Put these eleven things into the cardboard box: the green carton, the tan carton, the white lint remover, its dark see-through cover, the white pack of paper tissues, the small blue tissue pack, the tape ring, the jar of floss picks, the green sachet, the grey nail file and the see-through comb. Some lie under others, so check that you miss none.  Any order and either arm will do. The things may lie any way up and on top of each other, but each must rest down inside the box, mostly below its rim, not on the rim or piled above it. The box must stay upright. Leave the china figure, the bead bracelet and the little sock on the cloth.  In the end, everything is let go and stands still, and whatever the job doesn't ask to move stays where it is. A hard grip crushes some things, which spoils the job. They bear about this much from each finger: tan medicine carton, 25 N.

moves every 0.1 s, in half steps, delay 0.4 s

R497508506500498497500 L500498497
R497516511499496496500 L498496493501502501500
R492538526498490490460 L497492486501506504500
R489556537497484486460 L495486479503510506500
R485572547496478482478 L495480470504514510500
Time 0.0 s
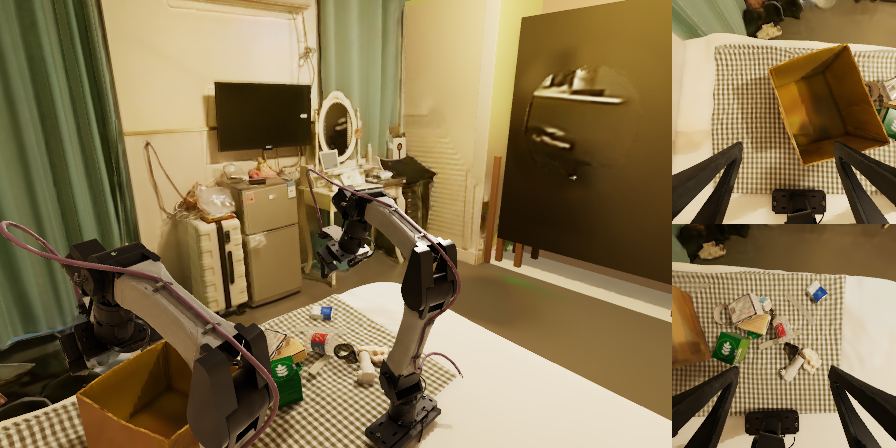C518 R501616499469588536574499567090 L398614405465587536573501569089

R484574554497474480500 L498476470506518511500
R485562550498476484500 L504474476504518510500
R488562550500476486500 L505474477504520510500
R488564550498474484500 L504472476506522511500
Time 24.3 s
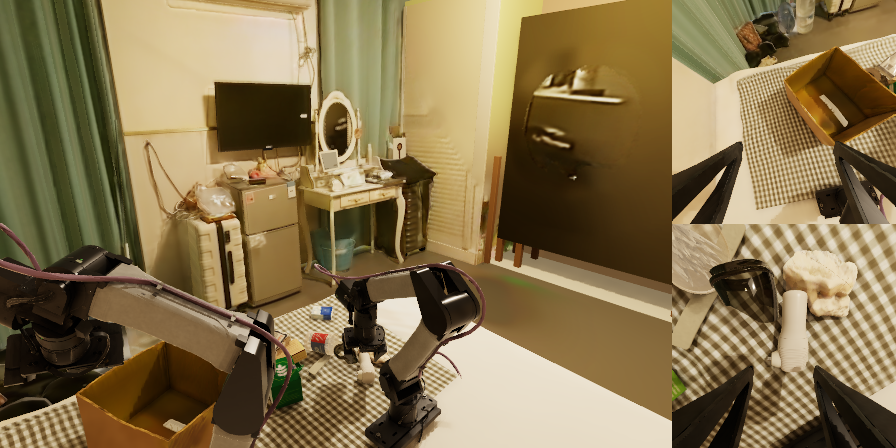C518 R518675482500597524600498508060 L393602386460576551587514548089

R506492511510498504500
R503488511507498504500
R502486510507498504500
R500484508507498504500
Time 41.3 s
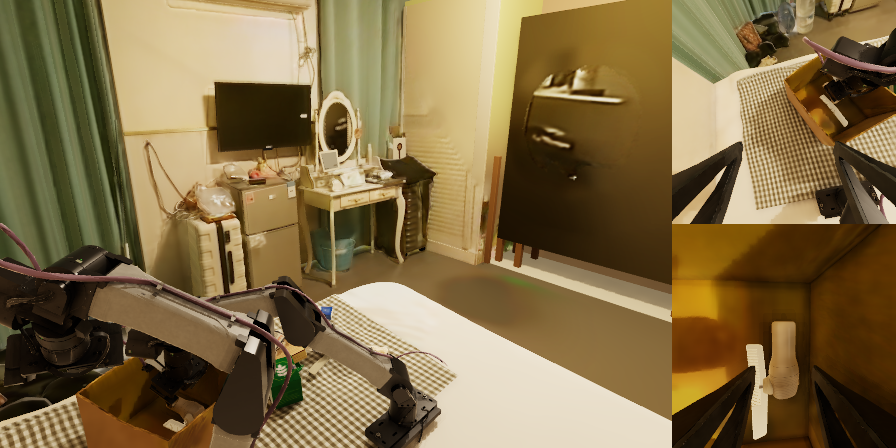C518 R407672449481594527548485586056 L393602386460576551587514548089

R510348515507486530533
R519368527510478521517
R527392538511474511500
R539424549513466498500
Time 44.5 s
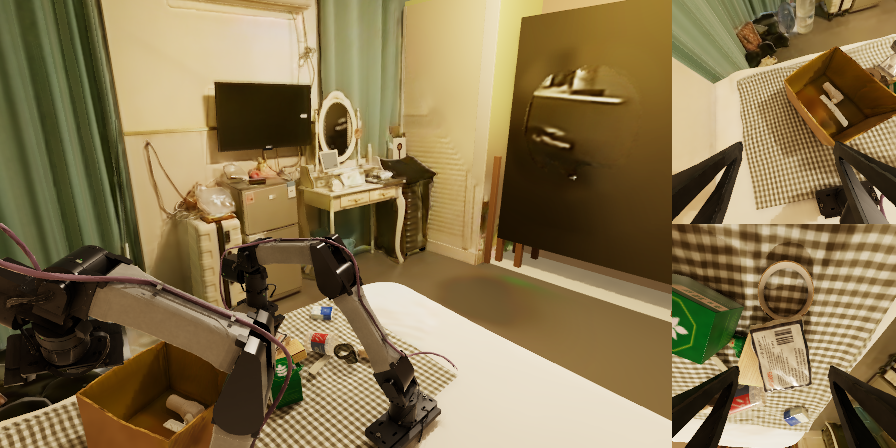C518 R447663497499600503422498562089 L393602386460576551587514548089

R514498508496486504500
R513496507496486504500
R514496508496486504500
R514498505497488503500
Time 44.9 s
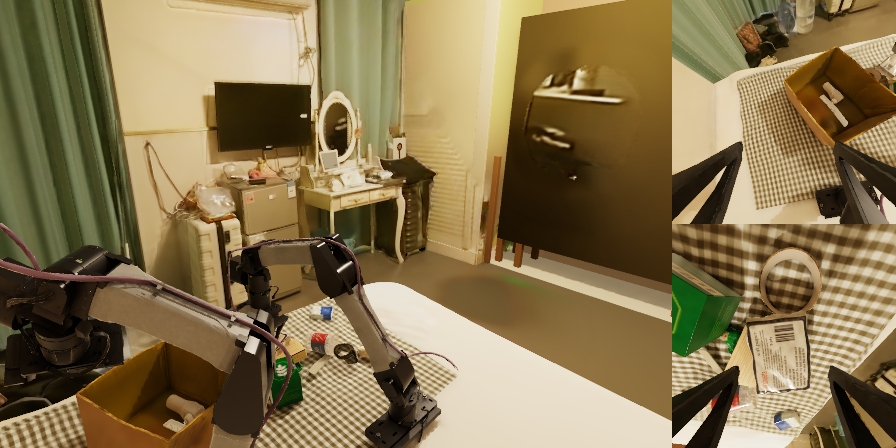C518 R449666500499600502417498555089 L393602386460576551587514548089

R513496501497492503500
R508492497497496503500
R508490497
R508490497
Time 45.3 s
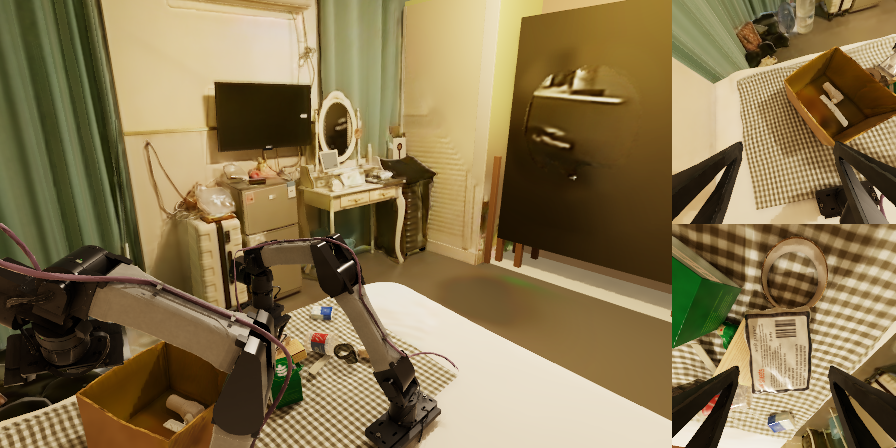C518 R450667502498600501414498550089 L393602386460576551587514548089

R508490497
R507488496
R504484499
R501484499
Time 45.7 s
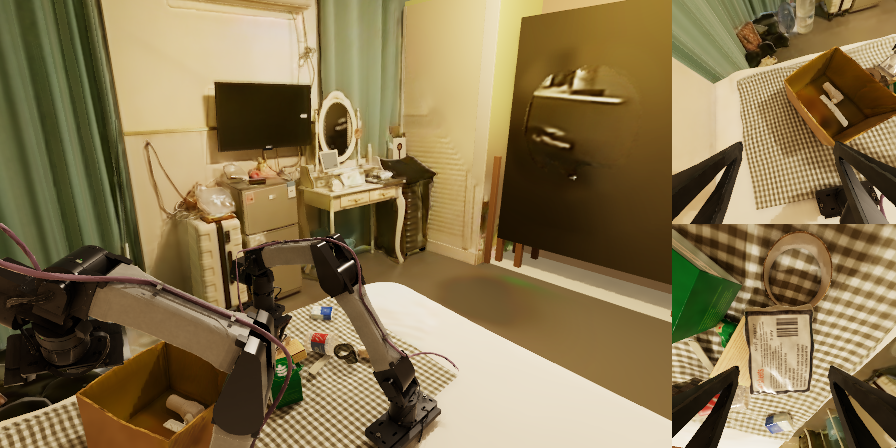C518 R450668502498600501413498549089 L393602386460576551587514548089

R501488499
R501494499
hold
hold
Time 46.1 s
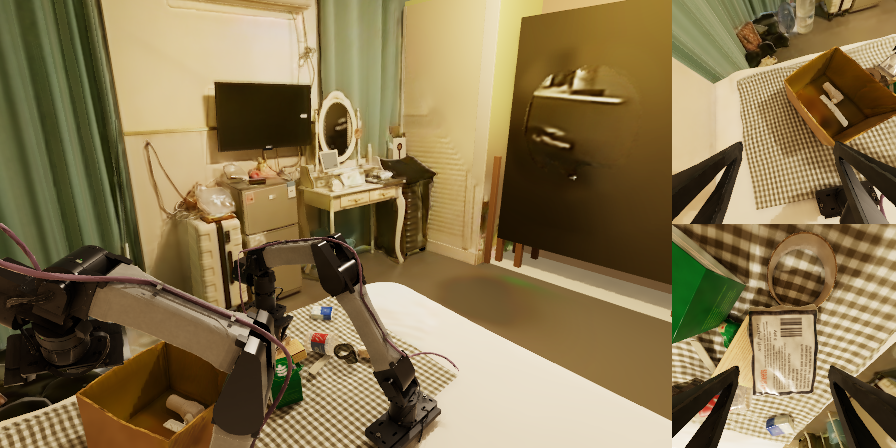C518 R451667502498600499412498548089 L393602386460576551587514548089

hold
hold
hold
hold
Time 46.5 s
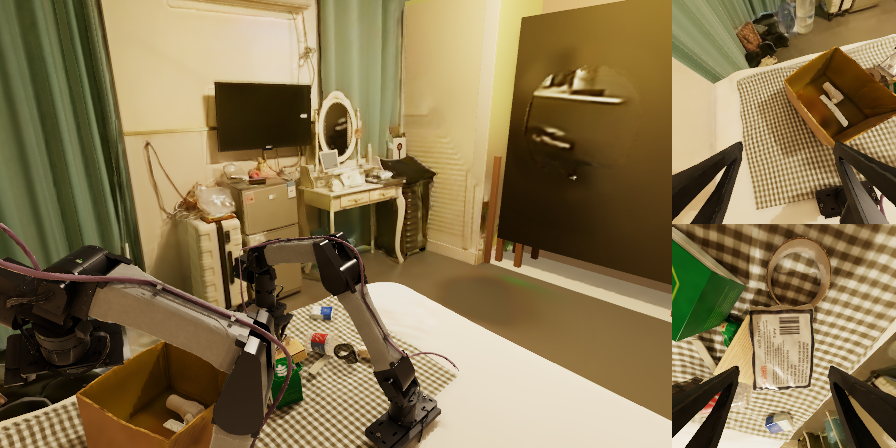C518 R451666502496600500412497548089 L393602386460576551587514548089

R501506499499502496500
R501510499497502492500
R500520497498504490500
R496530499500504489500
R497546500500504489500
R497554503498504490500
R496554501498504493500
R496554501500502494500
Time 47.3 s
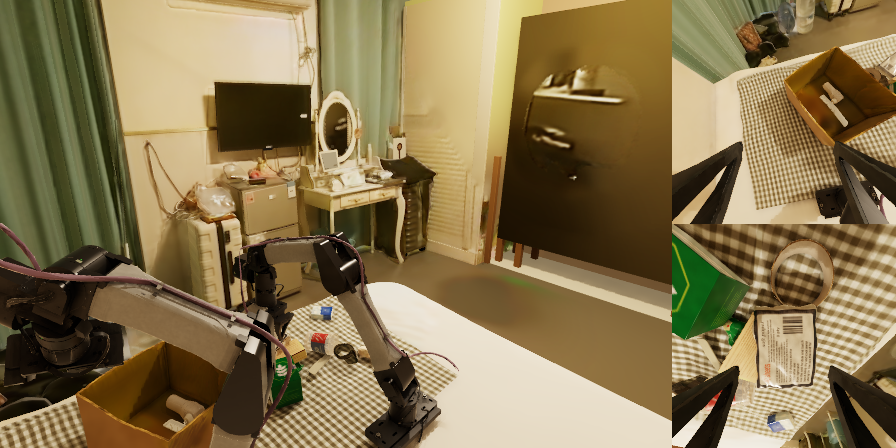C518 R452665501498600499412499548089 L393602386460576551587514548089

R494552503
R493550504
R490548504
R492548503
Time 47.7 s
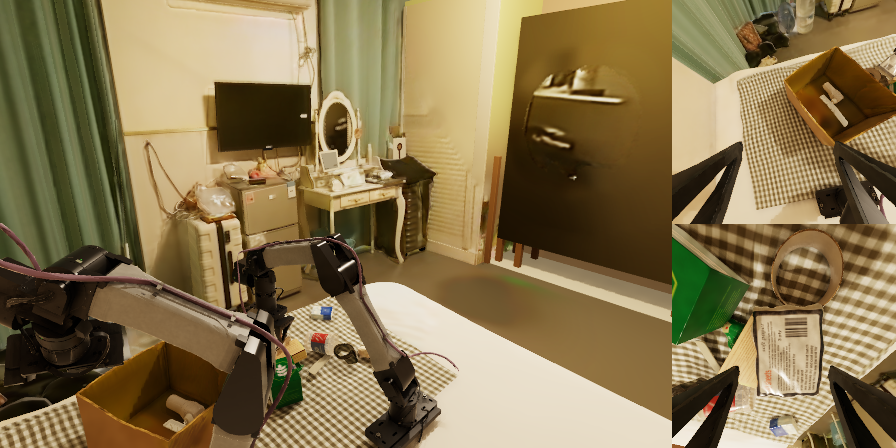C518 R452669501500600498413501549089 L393602386460576551587514548089

R494546503
R496540501
R494534503
R494532503
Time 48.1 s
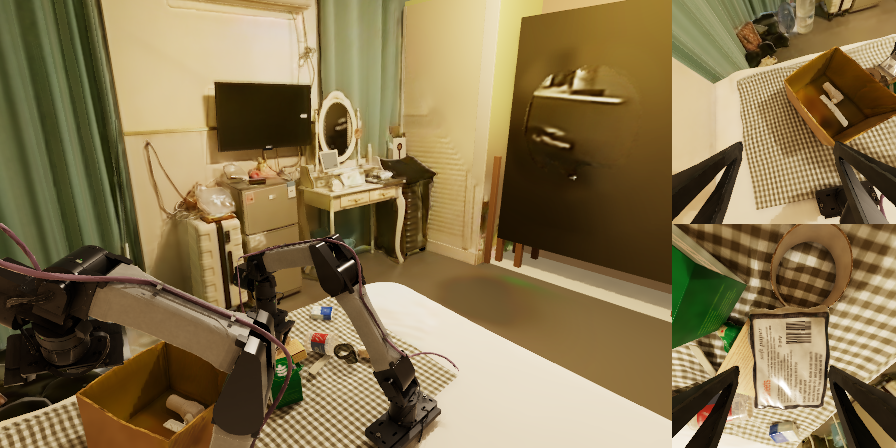C518 R452672501500600498413501549089 L393602386460576551587514548089

R494530503
R496530501
R496526501
R494514500
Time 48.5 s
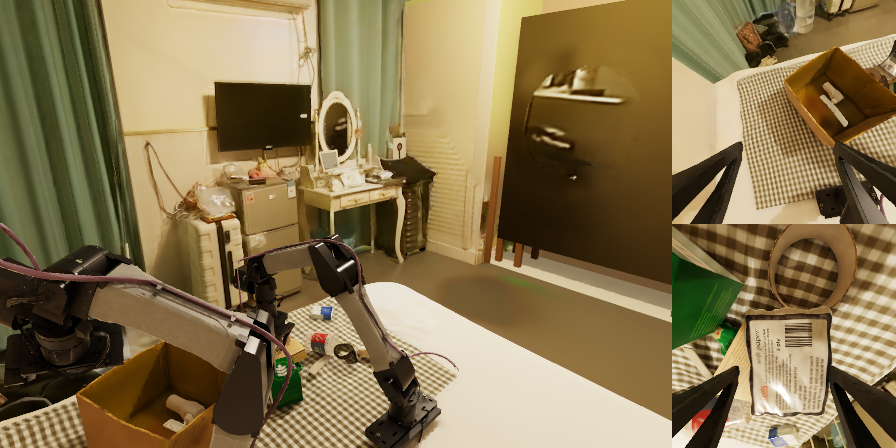C518 R452674501500600498413501549089 L393602386460576551587514548089

R496502499
hold
hold
hold
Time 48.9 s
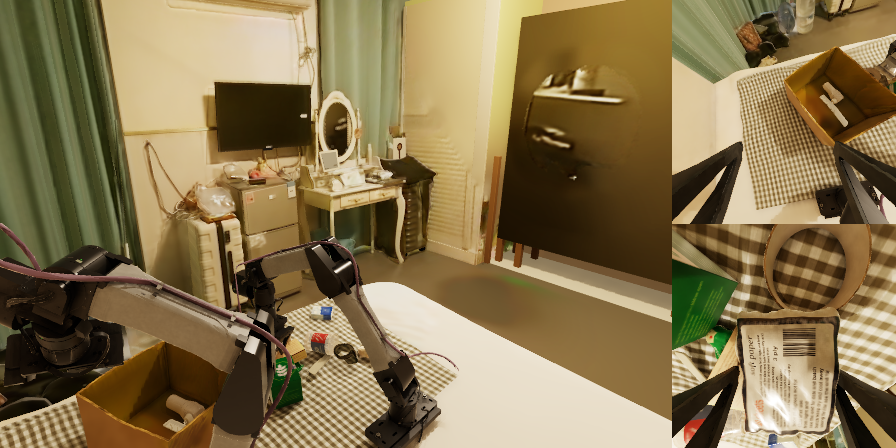C518 R452677502502600498413503550089 L393602386460576551587514548089

hold
R500498500500500500495
R500498500500500500495
R500498500500500500490
R500498500500500500490
R500498500500500500490
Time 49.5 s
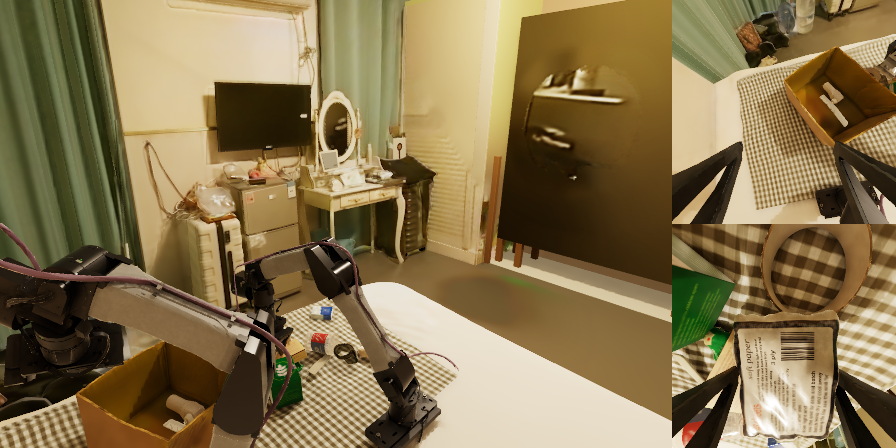C518 R452678501503600498413503550088 L393602386460576551587514548089

R500498500500500500490
R500498500500500500490
R500498500500500500490
R500498500500500500490
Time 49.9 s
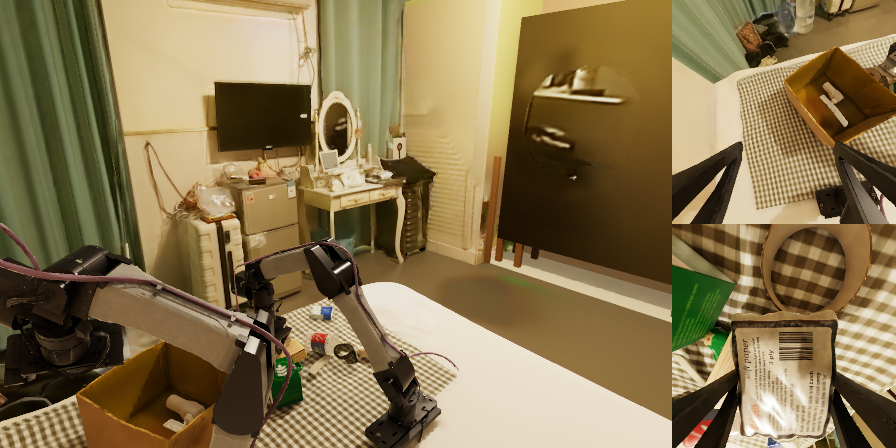C518 R452678501502600499413503550076 L393602386460576551587514548089

R500498500500500500495
R500498500500500500495
R500498500500500500495
R500498500500500500505
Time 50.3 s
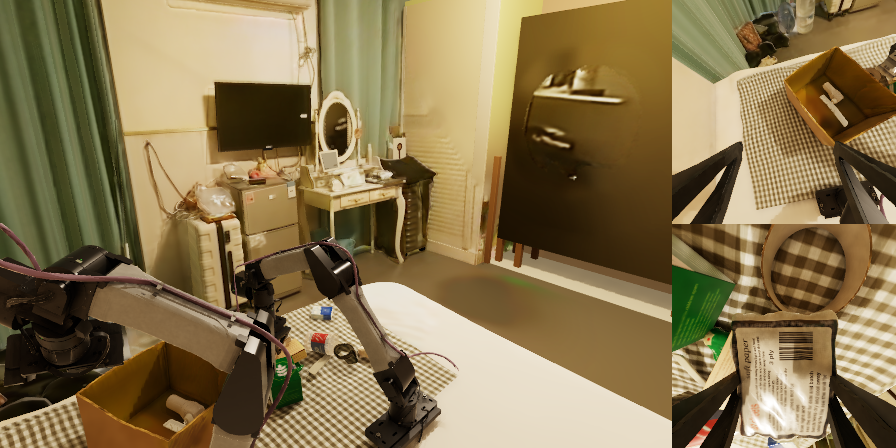C518 R452678501502600499413503550071 L393602386460576551587514548089

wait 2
R500492500
R500486500
R500470500
R501456501
R499436496500504500500
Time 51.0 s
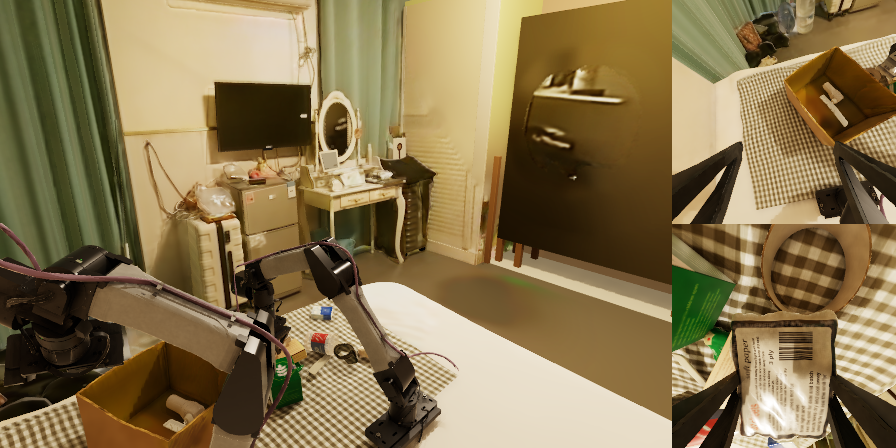C518 R452678501503600498413503550071 L393602386460576551587514548089

R497424489499506501500
R490416473497514503500
R484414459497522503500
R472416442496532507500
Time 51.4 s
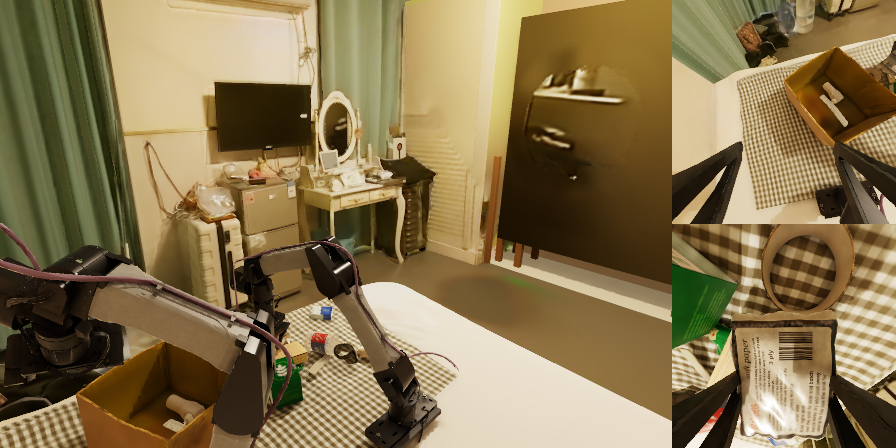C518 R451673502502600499414502550071 L393602386460576551587514548089

R465418433493540510500
R459424427492546514500
R455422428490550519500
R455428431489550523500
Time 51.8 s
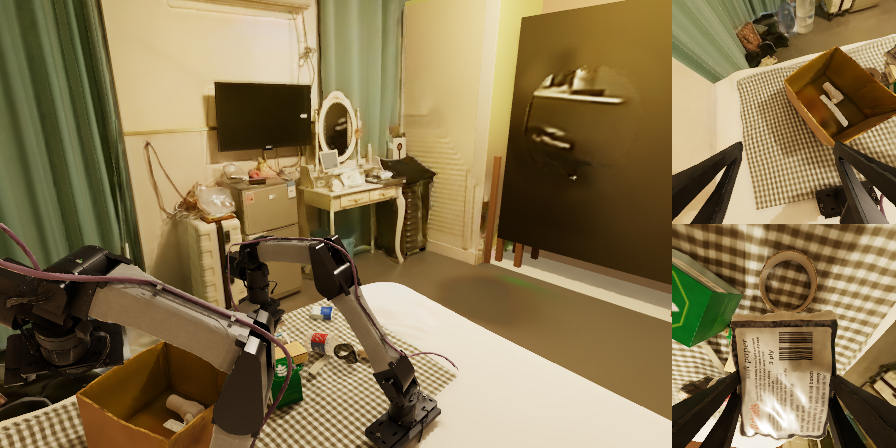C518 R447661500499600501417499556071 L393602386460576551587514548089

R452428434490552527500
R452428437490550530500
R448418438491550535500
R443414441491550541500
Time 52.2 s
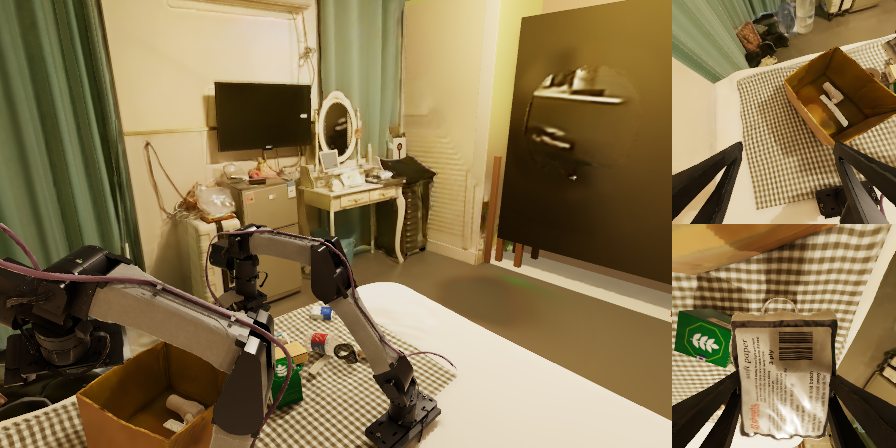C518 R439649489492600501429494570071 L393602386460576551587514548089

R438416443489550543500
R431430442486550540500
R427444440482550538500
R421454437479552536500
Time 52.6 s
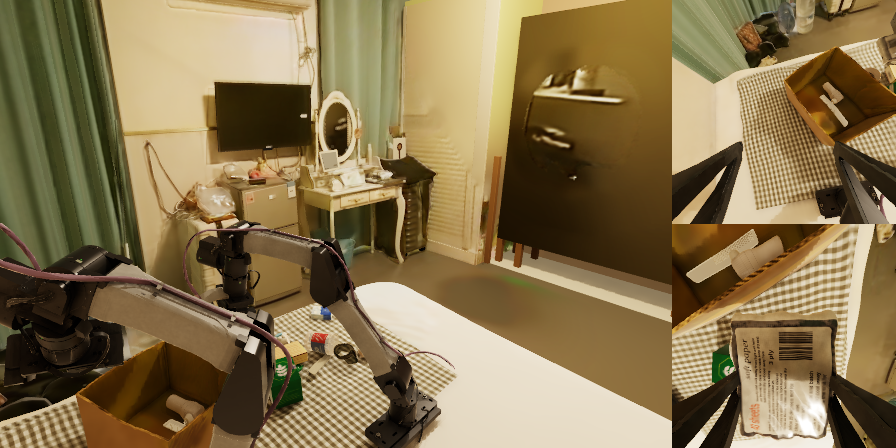C518 R433644478484599499447492585071 L393602386460576551587514548089

R421462437476552536500
R419464437476552536500
R416470440475552534500
R416476440472550534500
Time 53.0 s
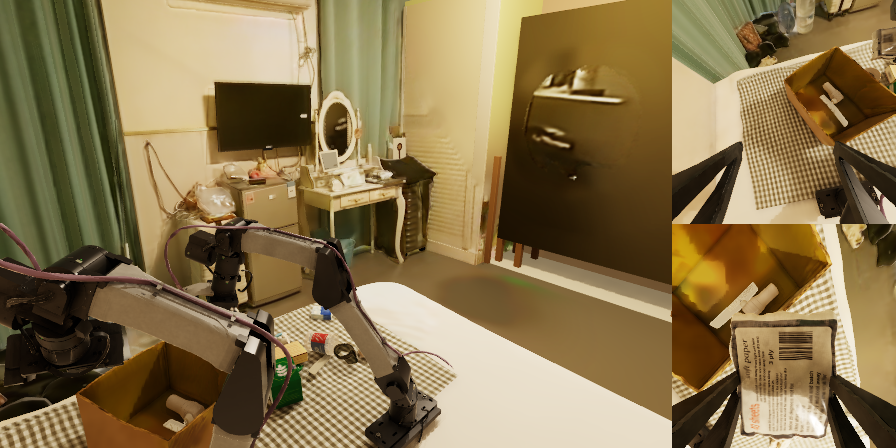C518 R425638468473596499469492595071 L393602386460576551587514548089

R414480442471550533500
R412486442469550532500
R412490442468548530500
R410496440468548530500
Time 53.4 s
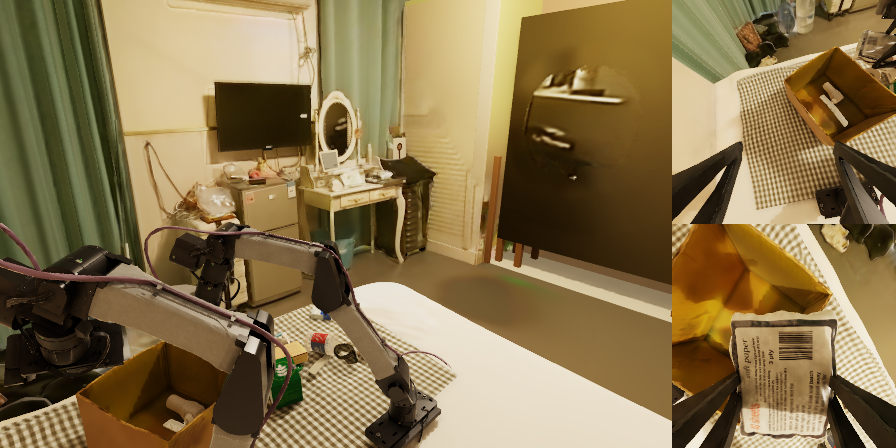C518 R417635456462593498492499600071 L393602386460576551587514548089

R407492443466546532500
R412494447468544530500
R415502453469542529500
R425526463475536520500
